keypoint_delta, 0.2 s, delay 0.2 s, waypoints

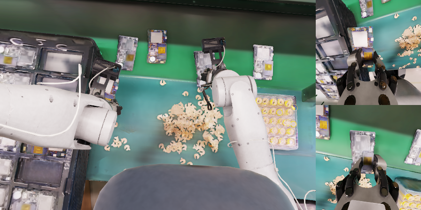R 181 973 323, -6 86 51, 99 0 12, 29. L -143 850 194, -1 92 40, 96 13 -26, 30. Camera 1028, 0 98 21, 100 0 0

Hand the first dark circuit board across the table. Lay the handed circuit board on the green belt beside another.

R580508533537501506480501497 L590580539435497505491505472
